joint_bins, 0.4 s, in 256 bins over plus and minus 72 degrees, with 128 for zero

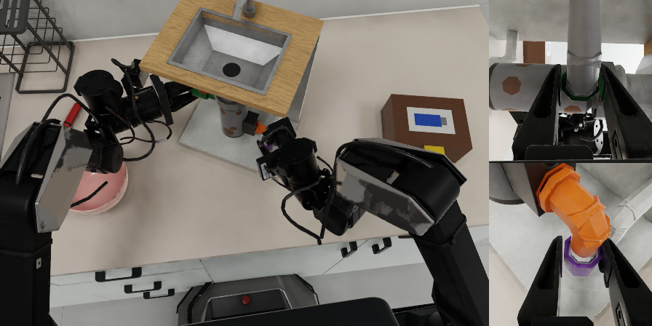R joints 38 139 -41 -68 -17 8, 414 -80 57, 85 27 -45, 31 -95 2, 28. L joints -17 145 -77 -63 -55 -86, 490 53 168, 30 -95 -4, 3 -4 100, 26. Camera 54 20 763, 41 -6 -91, -14 -99 0

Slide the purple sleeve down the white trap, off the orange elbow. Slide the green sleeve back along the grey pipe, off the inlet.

128 128 128 128 128 128 42 130 129 126 130 126 128 41
